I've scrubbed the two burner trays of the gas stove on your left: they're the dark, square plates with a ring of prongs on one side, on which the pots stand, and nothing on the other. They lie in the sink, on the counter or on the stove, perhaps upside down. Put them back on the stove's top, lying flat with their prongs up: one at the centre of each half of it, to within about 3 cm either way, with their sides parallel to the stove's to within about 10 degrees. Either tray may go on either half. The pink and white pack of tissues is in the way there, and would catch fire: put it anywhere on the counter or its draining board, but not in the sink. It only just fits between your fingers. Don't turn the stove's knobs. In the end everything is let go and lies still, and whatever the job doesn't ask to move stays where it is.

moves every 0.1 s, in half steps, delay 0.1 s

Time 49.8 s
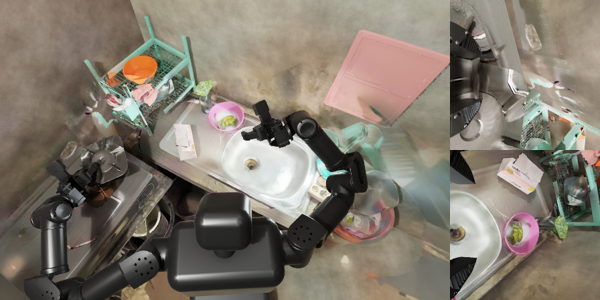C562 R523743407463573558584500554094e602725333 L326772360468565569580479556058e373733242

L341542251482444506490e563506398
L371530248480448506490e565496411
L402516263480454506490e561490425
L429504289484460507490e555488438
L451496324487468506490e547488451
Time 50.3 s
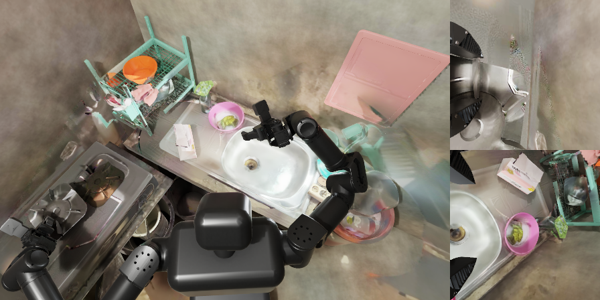C562 R523743407463573558584500554094e602725333 L297780304442571540551493586058e386735222

L471494369488478504490e534488467
L485492425493488503490e519492481
L494494472e507496493
L498496496
hold
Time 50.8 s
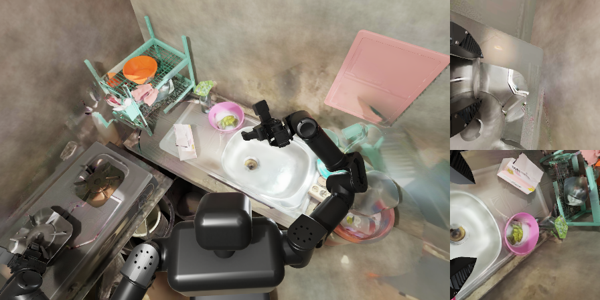C562 R523743407463573558584500554094e602725333 L292779281436572527538500592058e394733215

L500496500
L500496500
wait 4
L482520487
L465542473
L458554465
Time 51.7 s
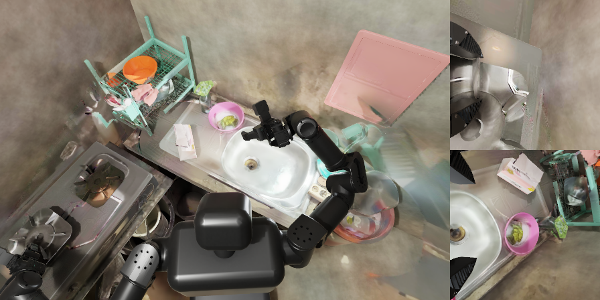C562 R523743407463573558584500554094e602725333 L289781280435571527539500592058e393733215

L472562480
L485570491
L493574496
L496542500501500498526
L499516502501500498526
